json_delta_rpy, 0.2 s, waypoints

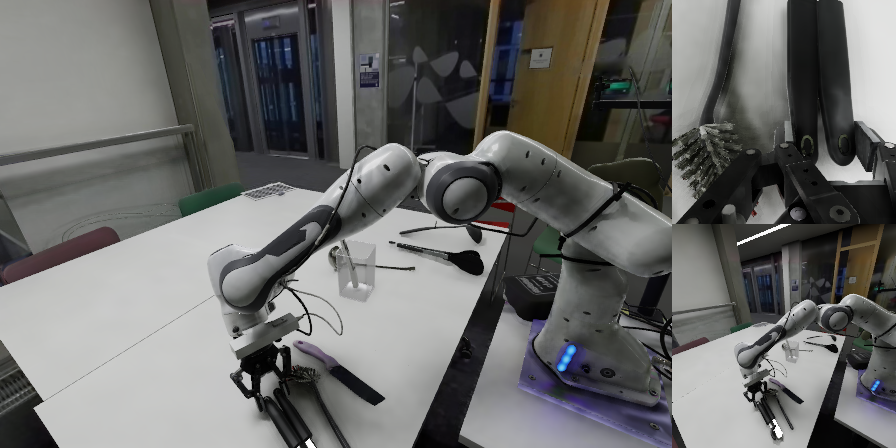R 505 452 26, -44 14 -89, 31 95 -1, 47. Camera 90 750 657, 54 -73 -41, -81 -58 -5

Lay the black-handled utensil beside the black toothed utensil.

{"arm": {"position": {"x": -0.6, "y": 4.4, "z": -6.2}, "rotation": {"roll": 0.2, "pitch": -0.3, "yaw": -2.0}, "grip": 0.08}}
